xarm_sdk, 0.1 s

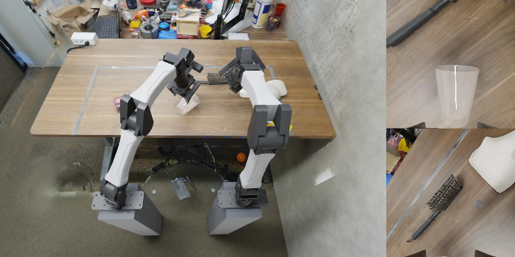R 483 -205 172, 69 0 -72, -56 -63 -54, 69. L 442 0 104, 28 -19 -94, -62 -79 -2, 74. Camera -185 -34 861, 52 -2 -85, -2 -100 1
right.set_servo_cartesian([482.9, -204.7, 171.5, -143.1, -25.6, -59.6])
right.set_gripper_position(789)
left.set_servo_cartesian([442.5, 0.4, 104.5, -178.6, -19.7, -38.7])
left.set_gripper_position(845)

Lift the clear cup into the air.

right.set_servo_cartesian([482.9, -204.8, 169.5, -143.2, -25.6, -59.4])
right.set_gripper_position(781)
left.set_servo_cartesian([435.7, -3.5, 90.6, -179.6, -17.2, -39.3])
left.set_gripper_position(849)
